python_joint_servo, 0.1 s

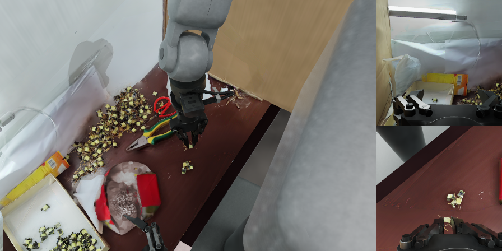R joints 46 66 -125 116 36 -13 -22, 269 -103 72, -13 14 -98, 72 69 0, 15. L joints 124 -69 -30 -135 -7 -1 -8, 292 191 218, 94 -15 -31, -16 -99 -2, 89. Camera 122 195 842, 21 -40 -89, -89 -46 0
right.servo_j([0.800, 1.158, -2.175, 2.028, 0.622, -0.235, -0.390])
right.gripper.move(0.015)
left.servo_j([2.171, -1.212, -0.517, -2.361, -0.126, -0.013, -0.131])
left.gripper.move(0.089)

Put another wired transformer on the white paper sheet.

right.servo_j([0.805, 1.154, -2.179, 2.023, 0.620, -0.230, -0.393])
right.gripper.move(0.004)
